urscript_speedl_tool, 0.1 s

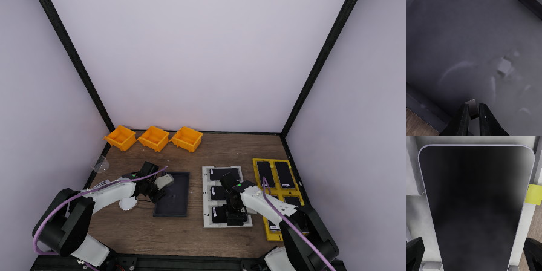R 139 822 292, -3 100 5, 3 5 -100, 87. L -186 823 382, 34 91 24, 63 -3 -78, 8. Camera 859, 1 73 69, 100 -1 0

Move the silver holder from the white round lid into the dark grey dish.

speedl(in_tool([0.000, 0.000, 0.000, 0.00, 0.00, 0.00]), a=5) # right
rq_move(0) # right
speedl(in_tool([0.018, 0.021, 0.071, 0.00, 0.05, 0.00]), a=5) # left
rq_move(242) # left
